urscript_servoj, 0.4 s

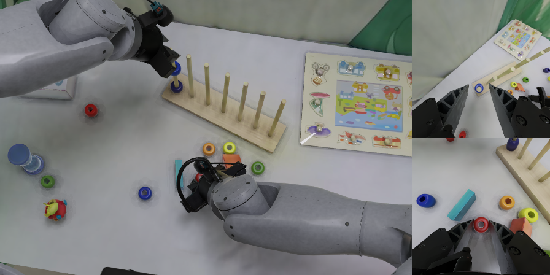R joints -34 -50 -18 -113 86 23 -42, 304 7 16, 36 35 -86, 70 -72 0, 27. L joints -12 -41 26 -100 -100 42 5, 489 96 221, 36 -36 -86, -71 -71 0, 38. Camera 81 -39 1092, 28 4 -96, 16 -99 0
servoj([-0.5888, -0.8748, -0.3229, -1.9655, 1.5085, 0.3941, -0.7308]) # right
rq_move(167) # right
servoj([-0.2134, -0.7224, 0.4478, -1.7515, -1.7408, 0.7310, 0.0801]) # left
rq_move(132) # left

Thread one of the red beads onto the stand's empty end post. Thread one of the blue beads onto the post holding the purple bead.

servoj([-0.5876, -0.8765, -0.3232, -1.9663, 1.5118, 0.3980, -0.7389]) # right
rq_move(255) # right
servoj([-0.2252, -0.7259, 0.4583, -1.7512, -1.7436, 0.7303, 0.0773]) # left
rq_move(131) # left
